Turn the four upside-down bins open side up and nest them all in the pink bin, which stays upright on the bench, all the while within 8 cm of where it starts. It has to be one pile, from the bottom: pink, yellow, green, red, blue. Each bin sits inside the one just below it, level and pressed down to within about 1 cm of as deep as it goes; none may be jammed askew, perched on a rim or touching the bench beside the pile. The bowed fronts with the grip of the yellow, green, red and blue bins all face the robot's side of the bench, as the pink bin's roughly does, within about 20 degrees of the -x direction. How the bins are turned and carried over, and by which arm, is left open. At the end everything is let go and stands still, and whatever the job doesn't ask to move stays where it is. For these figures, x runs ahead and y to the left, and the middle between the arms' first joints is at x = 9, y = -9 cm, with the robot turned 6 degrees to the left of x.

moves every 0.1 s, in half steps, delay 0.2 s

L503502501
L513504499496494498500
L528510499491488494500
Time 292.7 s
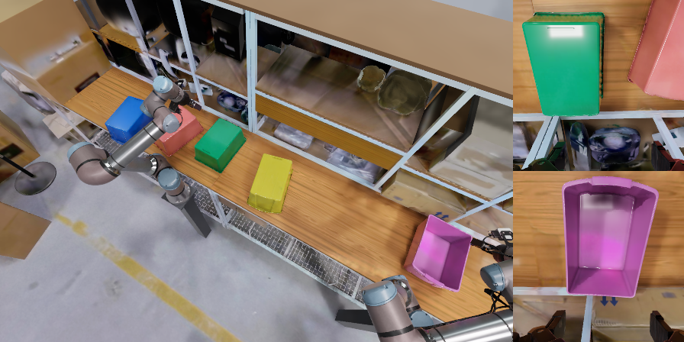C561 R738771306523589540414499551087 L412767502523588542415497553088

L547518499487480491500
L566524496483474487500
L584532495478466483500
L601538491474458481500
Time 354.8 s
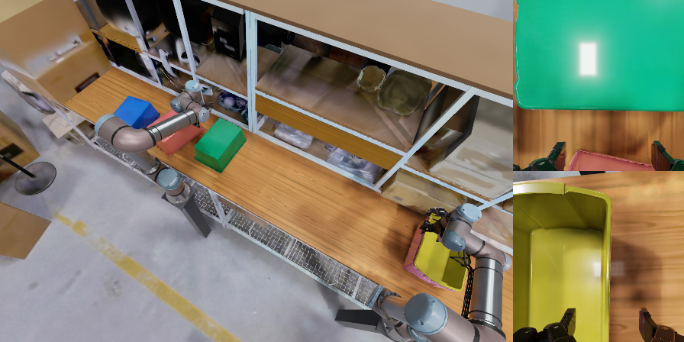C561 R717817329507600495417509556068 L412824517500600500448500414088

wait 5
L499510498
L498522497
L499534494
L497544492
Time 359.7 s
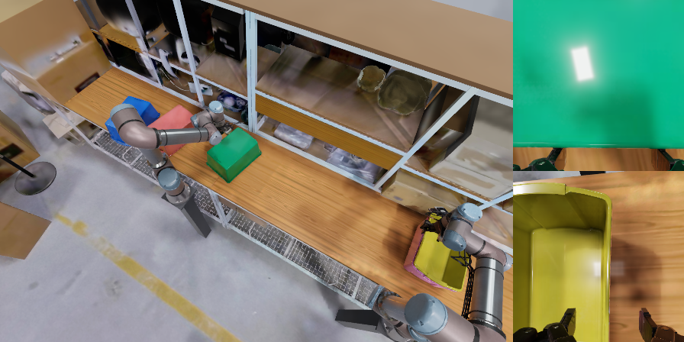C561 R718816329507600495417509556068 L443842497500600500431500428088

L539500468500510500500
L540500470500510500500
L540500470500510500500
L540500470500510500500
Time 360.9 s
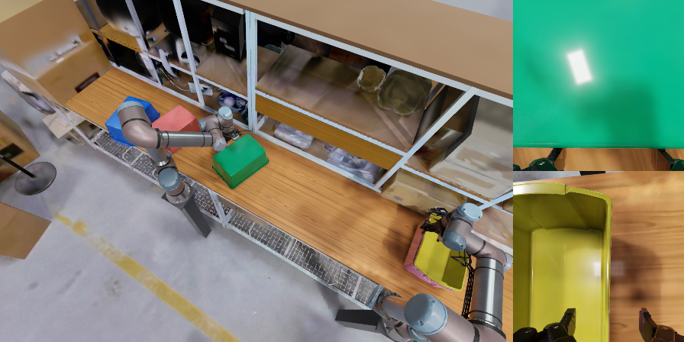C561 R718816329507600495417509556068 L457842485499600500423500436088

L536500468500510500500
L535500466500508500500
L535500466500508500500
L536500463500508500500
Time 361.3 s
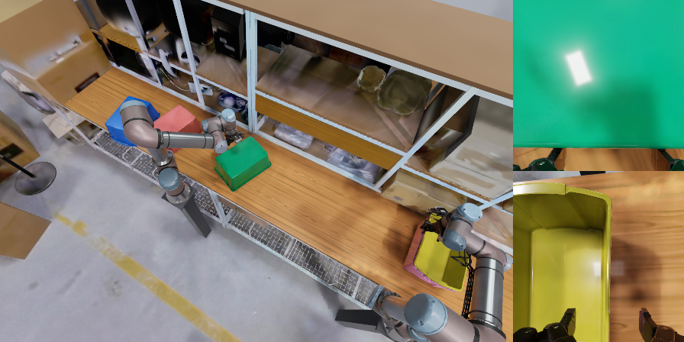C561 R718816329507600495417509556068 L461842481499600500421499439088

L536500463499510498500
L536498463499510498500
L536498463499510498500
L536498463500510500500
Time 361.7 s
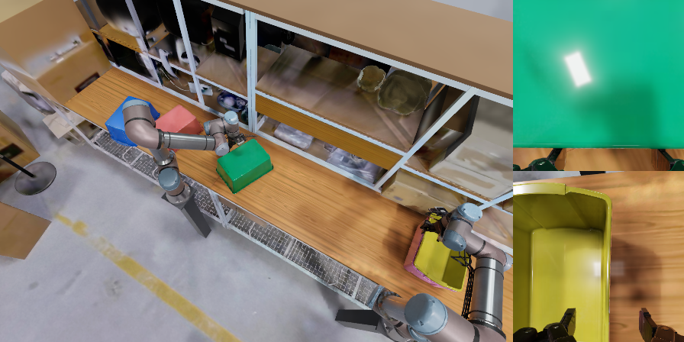C561 R718816329507600495417509556068 L465843477499600500419499442088

L534500464500508500500
L534500464500508500500
L533500465500508500500
L532500464500510500500
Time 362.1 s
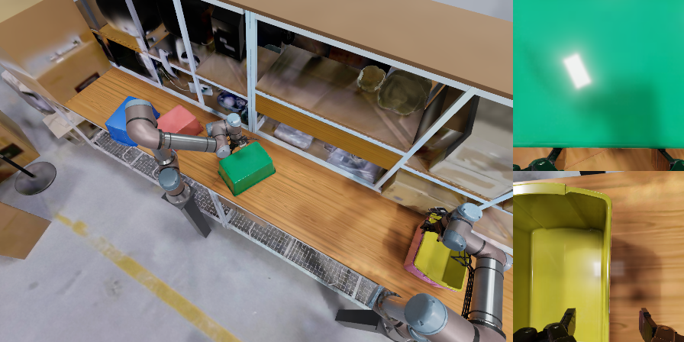C561 R718816329507600495417509556068 L470842472500600500416500446088

L533500463500510500500
L533500463500510500500
L534500460500510500500
L534498460500510500500
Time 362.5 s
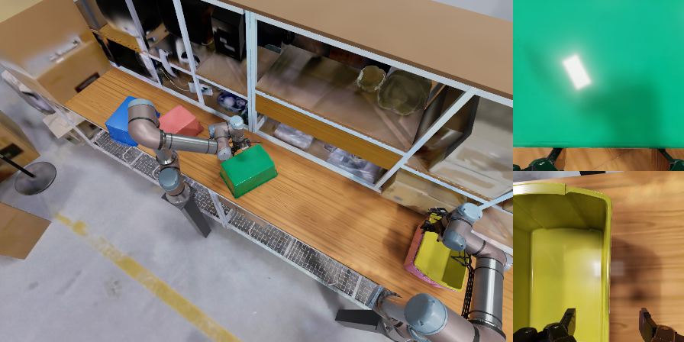C561 R718816329507600495417509556068 L473843468500600500414500449088

L532498464500508500500
L532498464500508500500
L530500462500508500500
L530500462500510500500
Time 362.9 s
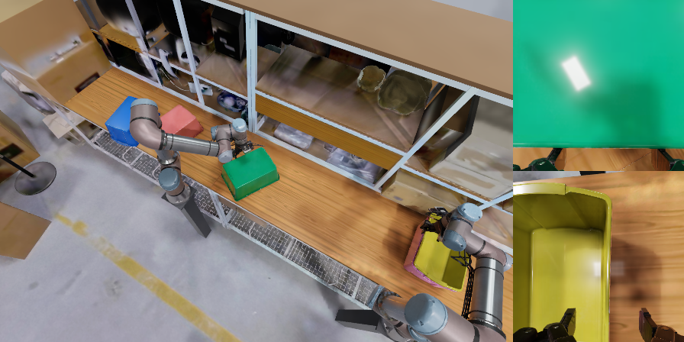C561 R718816329507600495417509556068 L477842464500600500412500452088

L529500460500510500500
L531500459500510500500
L531500459500510500500
L531500459500510500500
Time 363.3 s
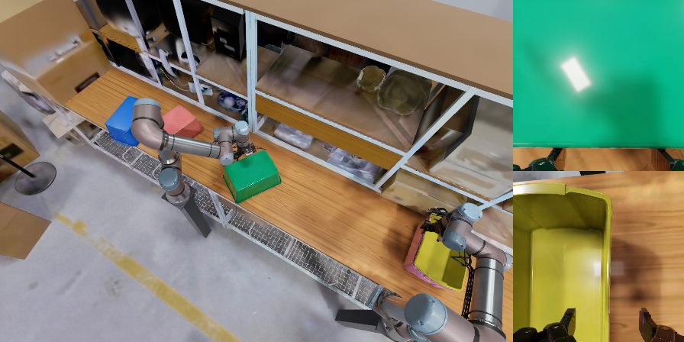C561 R718816329507600495417509556068 L481842459499600500410499456088

L530500462500510500500
L529500460500510500500
L529500460500510500500
L528498459500510500500
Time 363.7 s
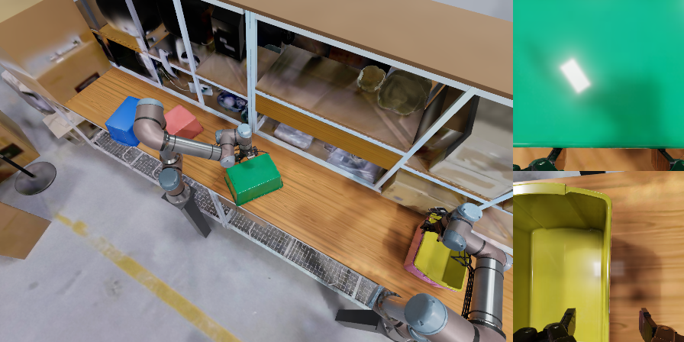C561 R718816329507600495417509556068 L484843454499600500409500459088

L528498459500510500500
L528498459500510500500
L528500459500510500500
L527500457500510500500
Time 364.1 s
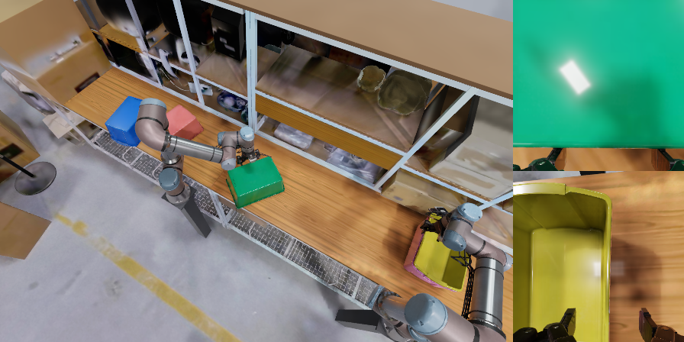C561 R718816329507600495417509556068 L487842450500600500407500463088

L527500460500510500500
L526500458500510500500
L526500458500510500500
L527500457500510500500
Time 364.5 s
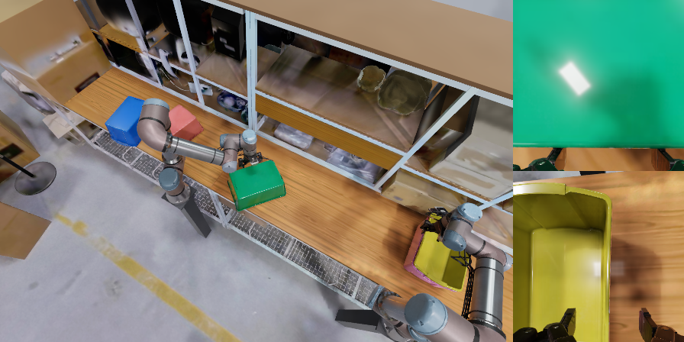C561 R718816329507600495417509556068 L491842445500600500406500467088

L527500457500510500500
L527500457500510500500
L526500455500510500500
L526500455500510500500
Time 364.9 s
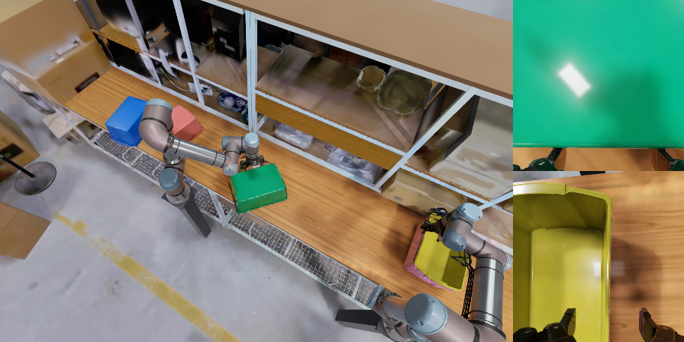C561 R718816329507600495417509556068 L494842440500600500404500471088

L524500459500508500500
L524500459500510500500
L524500459500510500500
L523500457500510500500
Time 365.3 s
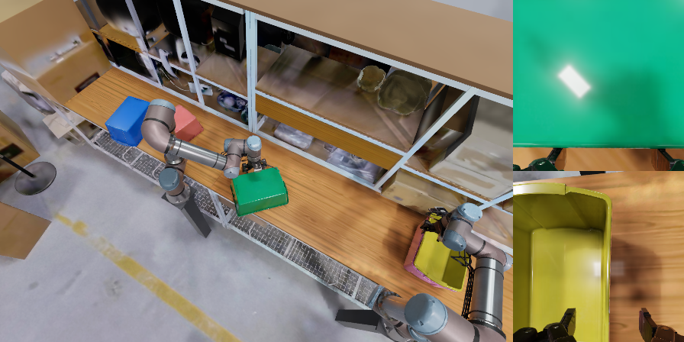C561 R718816329507600495417509556068 L496842435500600500403500475088

L523500457500510500500
L523500455500510500500
L523500455500510500500
L523498455500510500500
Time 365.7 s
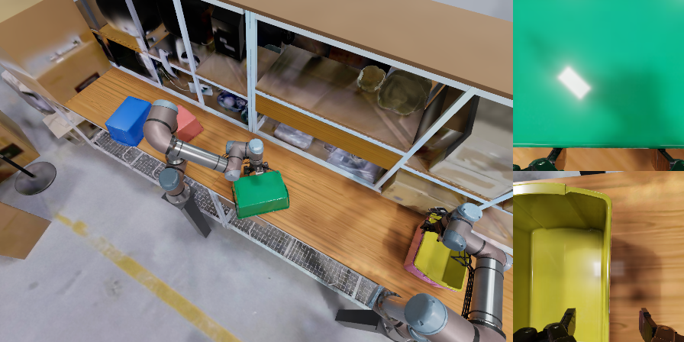C561 R718816329507600495417509556068 L499843430500600500402500479088

L522498456500510500500
L522500456500510500500
L522500456500510500500
L522500456500512500500
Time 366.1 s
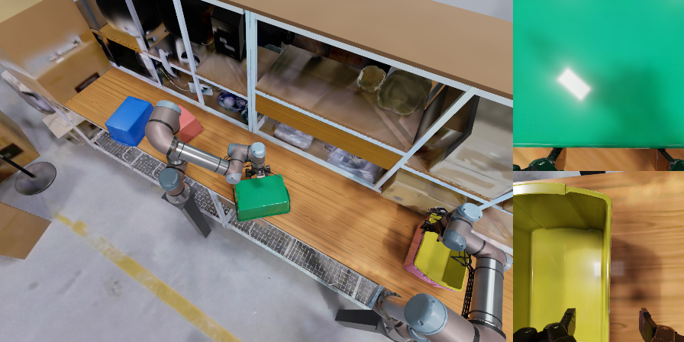C561 R718816329507600495417509556068 L502842425500600500402500482088

L521500454500512500500
L521500454500512500500
L521500454500512500500
L521500454500510500500
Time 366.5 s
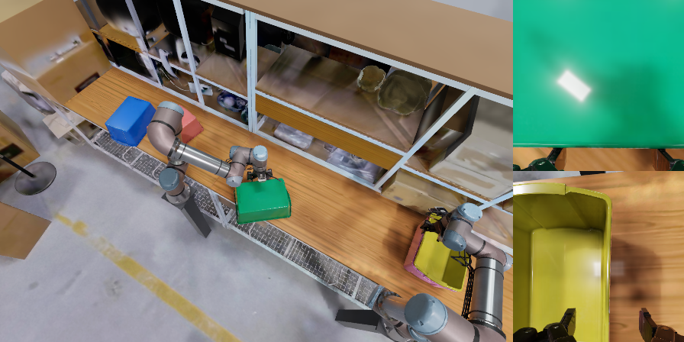C561 R718816329507600495417509556068 L505842419500600500401500488088

L520500457500510500500
L515494464500508500500
L511490472
L505478485
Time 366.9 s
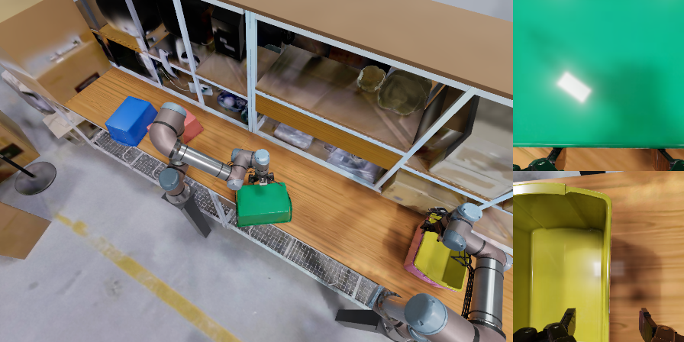C561 R718816329507600495417509556068 L507842414500600500400500491088

L502468496
L502460503
L501454509
L500452512
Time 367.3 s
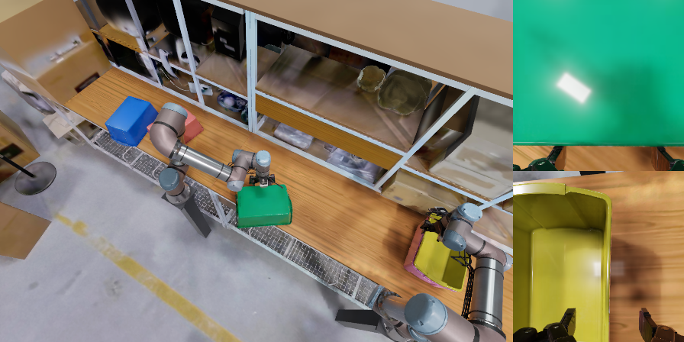C561 R718816329507600495417509556068 L507841412499600500400500493088

L500450512
L500450512
L500450512
L501462509
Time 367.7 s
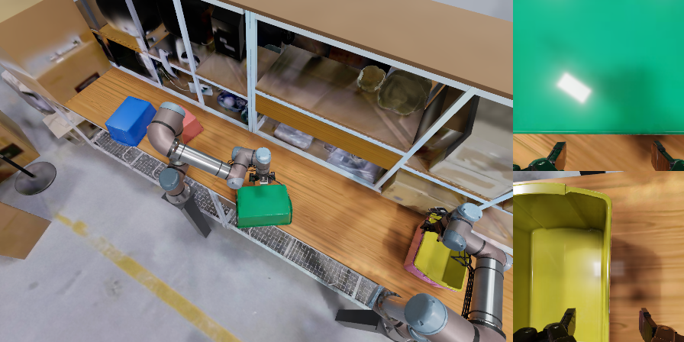C561 R718816329507600495417509556068 L507835413499600500400500493088

L500472507
L500484504
L501490502
L501494502
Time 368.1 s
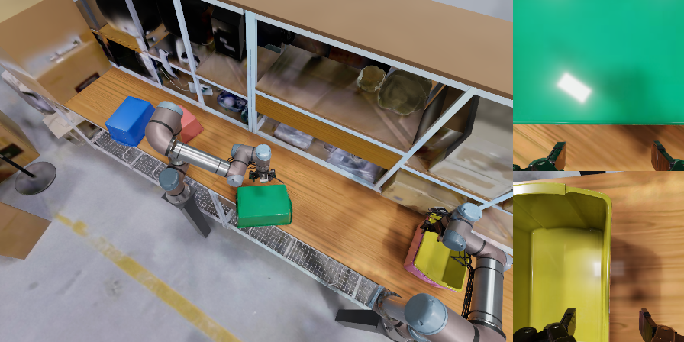C561 R718816329507600495417509556068 L507830414500600500400500493088

L501496502
hold
hold
hold
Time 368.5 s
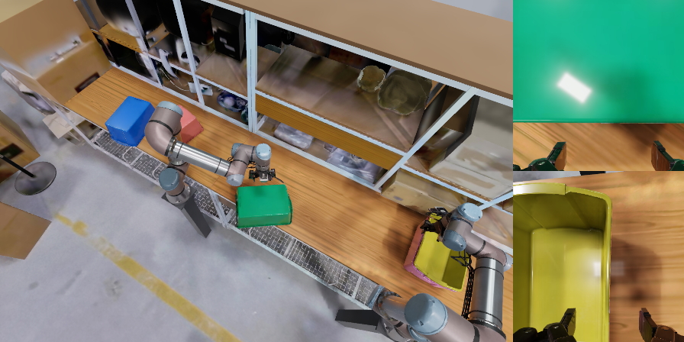C561 R718816329507600495417509556068 L507830414500600500400500493088

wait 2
L496500512
L488502548499496503500
L469502602500490504500
L444504663500484507500
L411506719497478511500
L420504685499482510500
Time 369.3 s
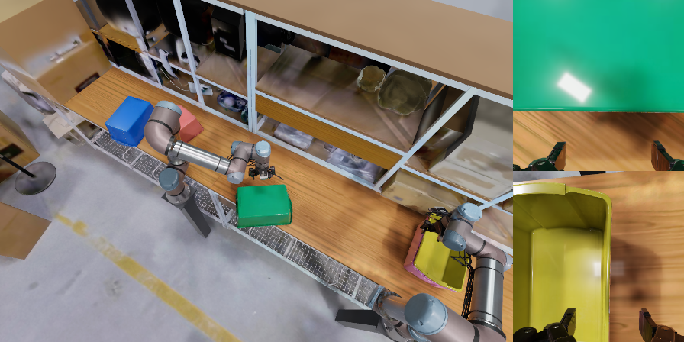C561 R718816329507600495417509556068 L506829420499600500400499492088

L390506713496480512500
L356506732494476513500
L376504686496480512500
L340504704493476511500
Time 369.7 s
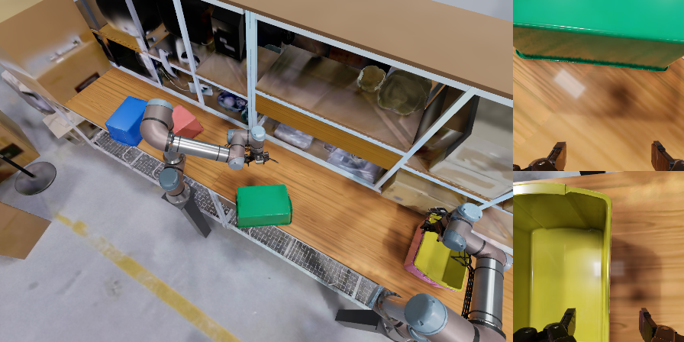C561 R718816329507600495417509556068 L497830445495600499401495484088

L308504706491474513500
L340504662492478510500
L310504664490476511500
L293504651489476509500
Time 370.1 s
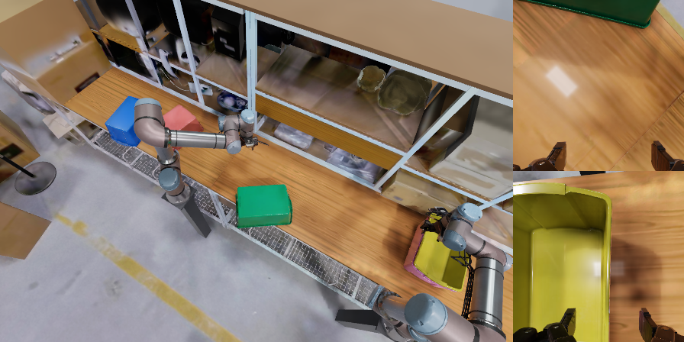C561 R718816329507600495417509556068 L475830473490599495404489473088

L333504614491480508500
L321504606490480506500
L326504588490480506500
L335504573490482504500
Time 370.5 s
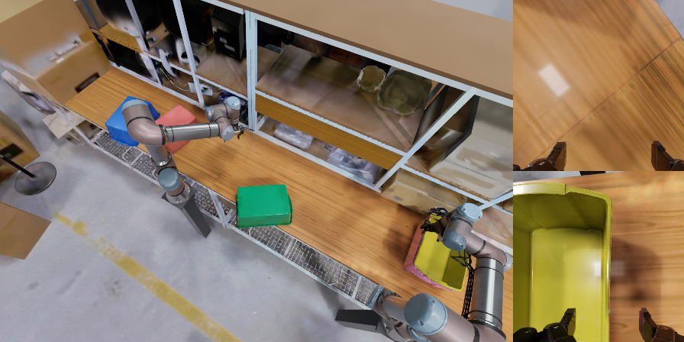C561 R718816329507600495417509556068 L454830490487599491408485465088

L366504554492486503500
L407504532494490501500
L445502518497494502500
L469502507
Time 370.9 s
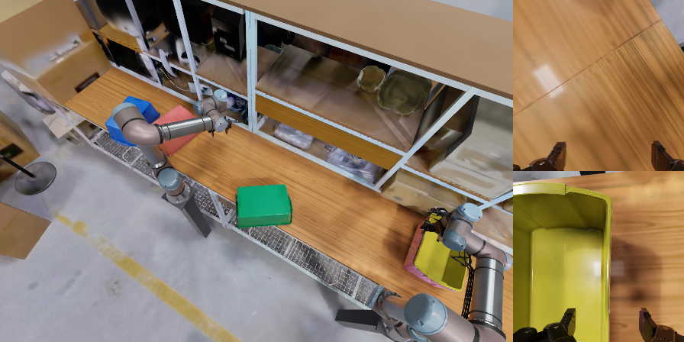C561 R718816329507600495417509556068 L437830498487598487410482460088

L485502502
L491502501
L496504500
L497502499
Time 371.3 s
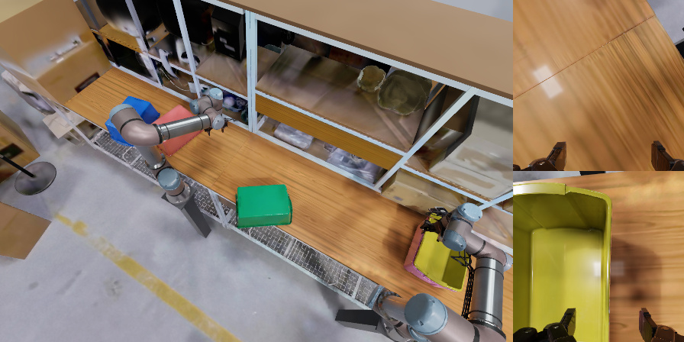C561 R718816329507600495417509556068 L433830500486598485411481458088

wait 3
L495500508
L482498532501496497500
L455494568501492494500
L424488612504486491500
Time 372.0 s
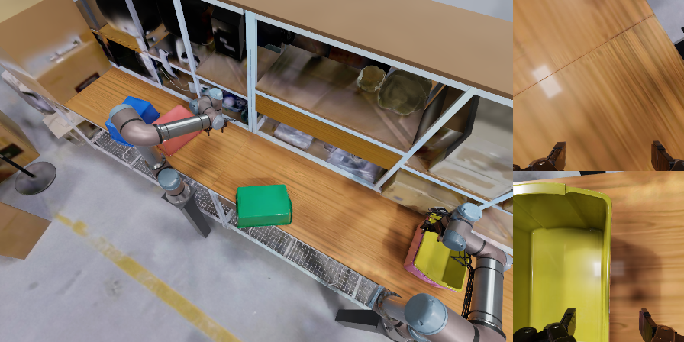C561 R718816329507600495417509556068 L432830500486598485411481458088

L383482652507480489500
L336478683509474487500
L363482650508480490500
L324482660510476489500
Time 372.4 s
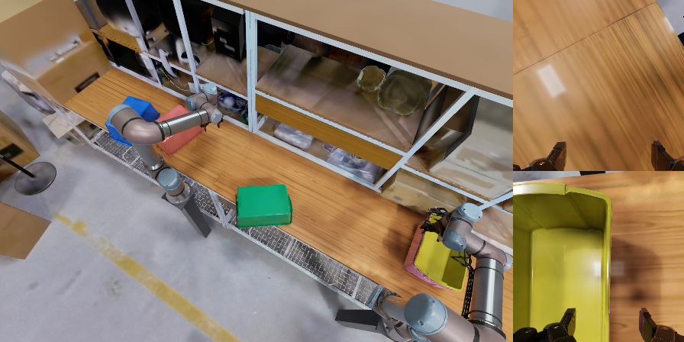C561 R718816329507600495417509556068 L421829514490598486414485452088

L286480663512474490500
L321484629511480491500
L278482632512478493500
L242482624513476494500
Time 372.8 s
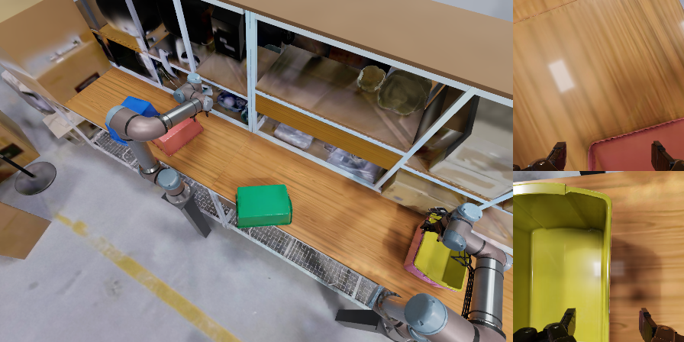C561 R718816329507600495417509556068 L399827533496599489418490443088

L288486595511480495500
L260486587512478497500
L249486570512478497500
L301490552511482498500
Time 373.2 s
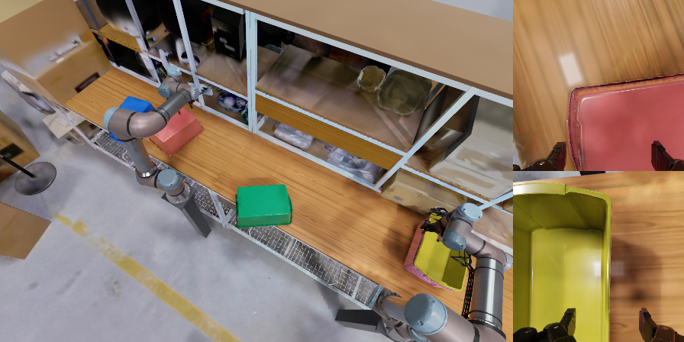C561 R718816329507600495417509556068 L373826546499600493424495436088

L296490541512484500500
L317490528510486501500
L349492519507488500500
L393494513506492501500
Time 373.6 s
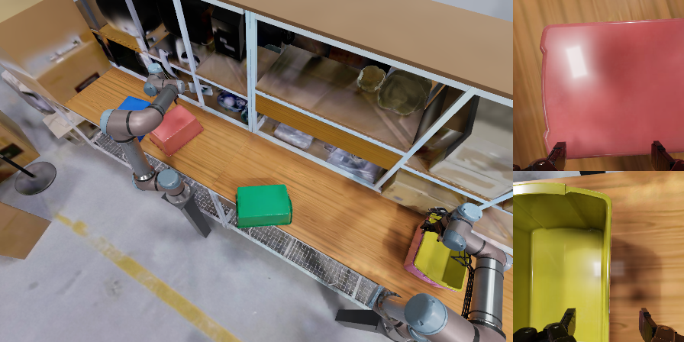C561 R718816329507600495417509556068 L350825552500600497428498430088

L434496508503494501500
L465496505
L484496505
L493498504
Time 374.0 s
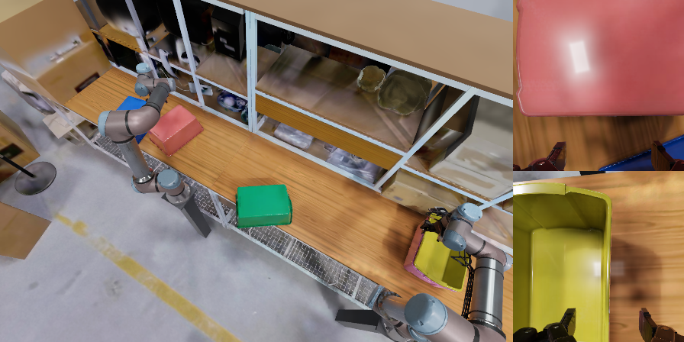C561 R718816329507600495417509556068 L335824554500600499431499427088

L497498502
hold
hold
hold
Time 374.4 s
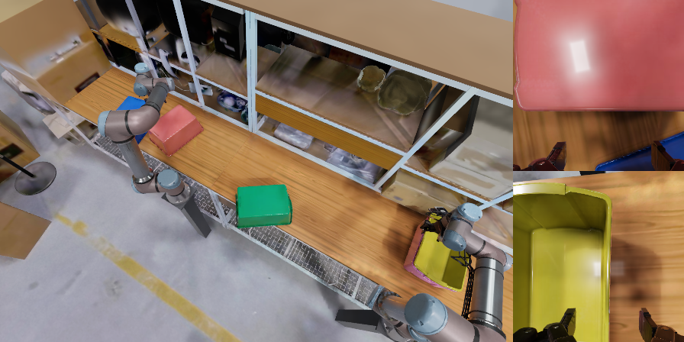C561 R718816329507600495417509556068 L334824554500600499432499427088

R498500504
R491500515501498497500
R479500534503494493500
R463498558504490488500
R443498583507484481500
R418496606511480476500
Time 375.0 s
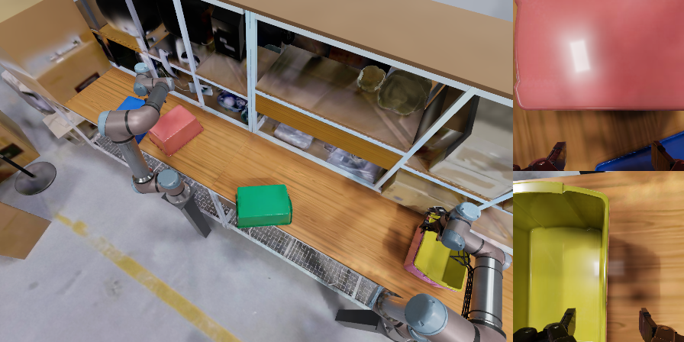C561 R716816331509600496417510554068 L333824554500600500432500427088

R388494627515476474500
R357494644520474471500
R319492656526470470500
R279490660531468471500
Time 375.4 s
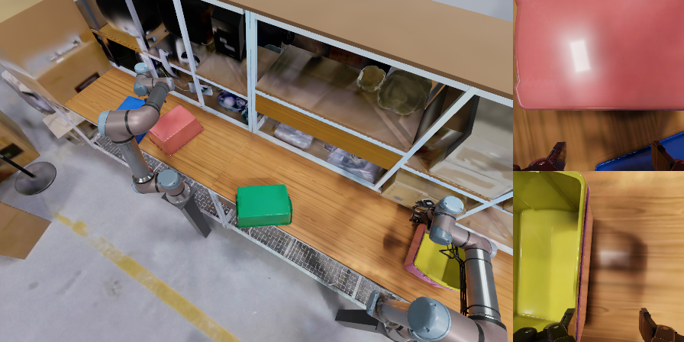C561 R705816344519598502413516548068 L334824554500600500432500427088

R320490623527474479500
R288488617532472480500
R251486607536472482500
R296488581530478488500
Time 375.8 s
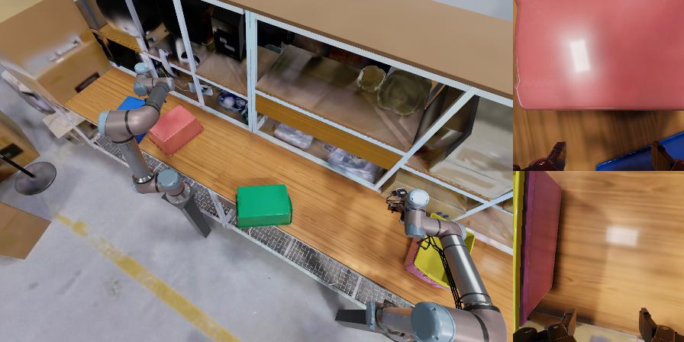C561 R682815362529595516410521539068 L334824554500600500432500427088

R248486573536474489500
R207484556542472492500
R258486539535476495500
R213484520539474499500
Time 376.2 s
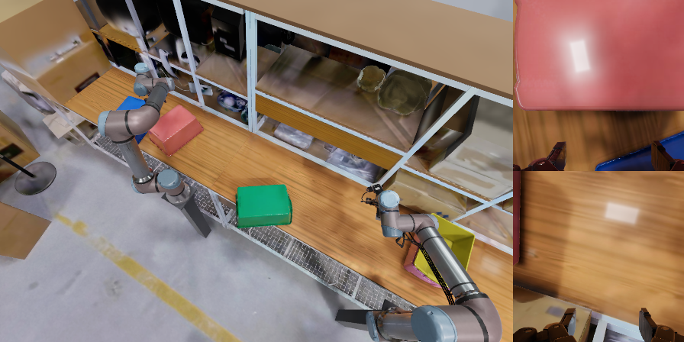C561 R658814371531590530408521533068 L334824554500600500432500427088

R285488507529480501500
R236484486536476505500
R300488482528482506500
R243484456534478509500
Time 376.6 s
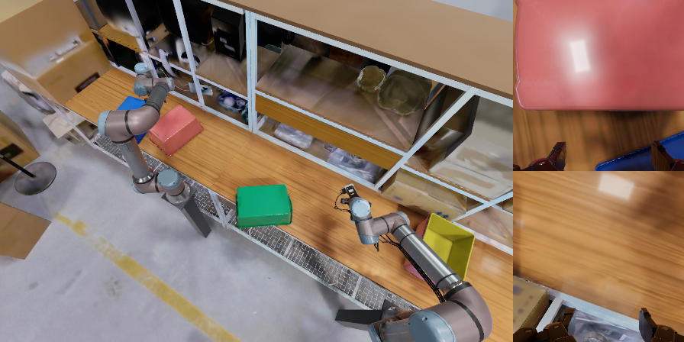C561 R623812375528583548405518525068 L334824554500600500432500427088

R201482423538474516500
R252486429532478513500
R221484394535474518500
R298488415526482515500
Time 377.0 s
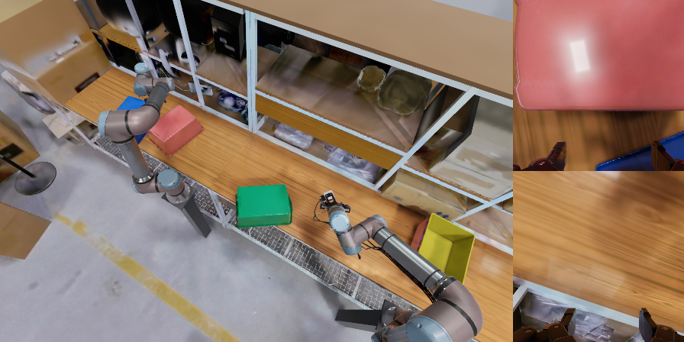C561 R596810371521577560402512519068 L334824554500600500432500427088

R267486382527478521500
R252486349529476527500
R299488371524480523500
R288488343524478527500
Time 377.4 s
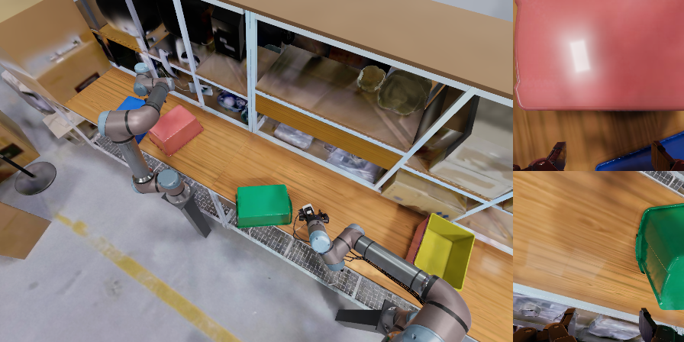C561 R564808357508569572400502509068 L334824554500600500432500427088

R292488323523478528500
R340490357517482523500
R342492342516482525500
R358492341515482524500
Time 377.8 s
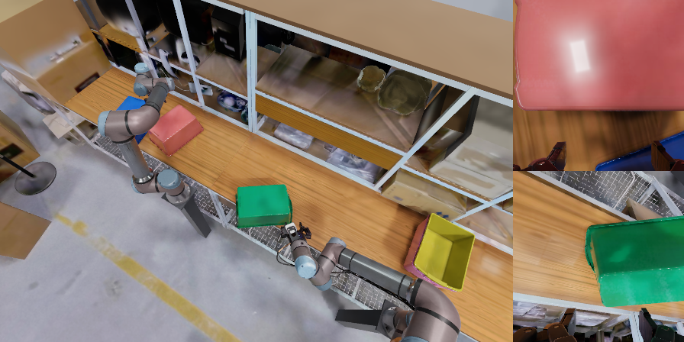C561 R538807338494562578400490500068 L334824554500600500432500427088

R368492339513482525500
R388494355511484521500
R417496387509488518500
R446498425505492511500
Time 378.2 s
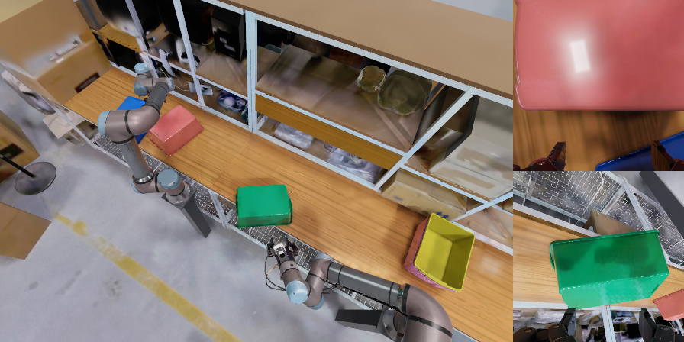C561 R522806320482556581402481491068 L334824554500600500432500427088

R470498455503496508500
R483500477
R494500490
R495500496
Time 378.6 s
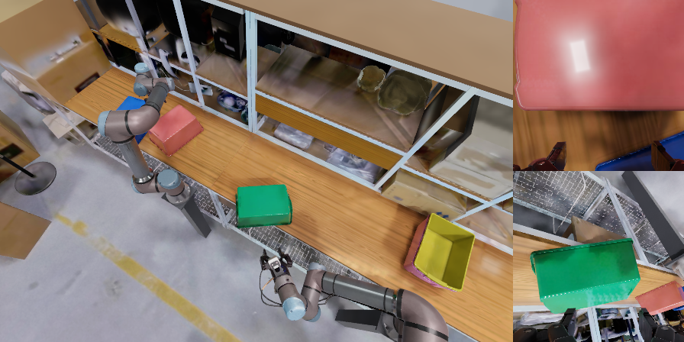C561 R516806311477553581404477488068 L334824554500600500432500427088

hold
hold
hold
hold
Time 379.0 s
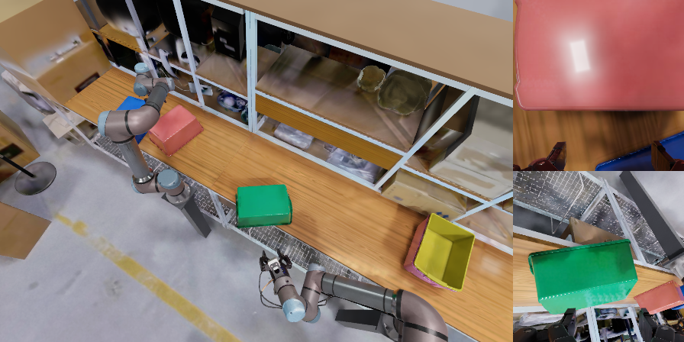C561 R515806310476553581404476488068 L334824554500600500432500427088

hold
R496500505501502502500
R479500520504504510500
R455504540507510522500
R427510567511516536500
R406520595515522550500
R391536616519528564500
R389556631522534576500
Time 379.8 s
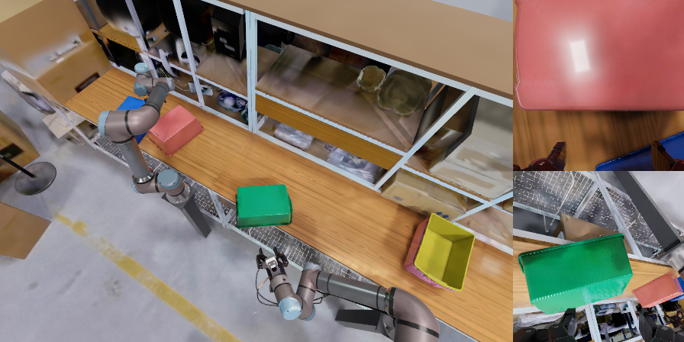C561 R508806316475548584406466491068 L334824554500600500432500427088

R397582638525536586500
R416608638525538593500
R444636632527538599500
R475660622526538602500
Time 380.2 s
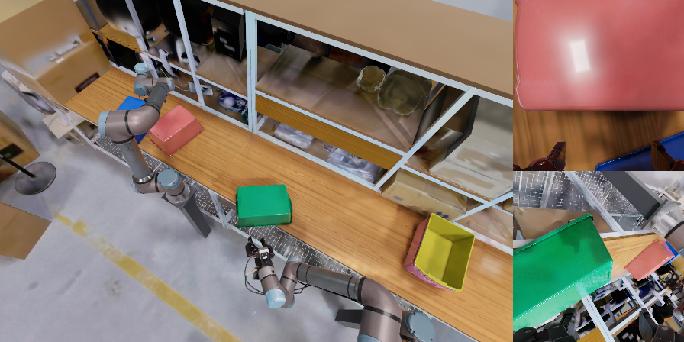C561 R496812329474534591418442498068 L334824554500600500432500427088

R508680606527536603500
R538694587526534602500
R564700568525530596500
R582696548522526588500
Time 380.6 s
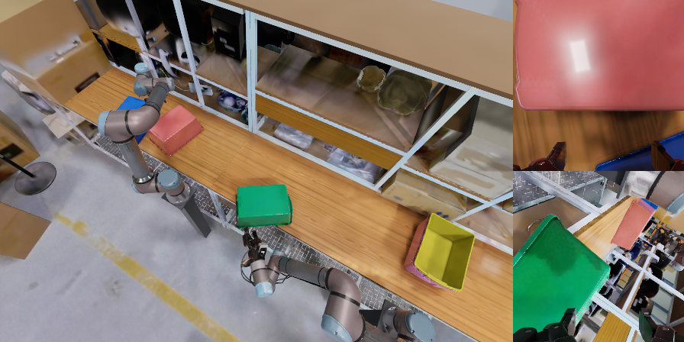C561 R490829344479513597449414501068 L334824554500600500432500427088

R588680532520522577500
R584654521516516563500
R567616512513512546500
R548576508508508528500
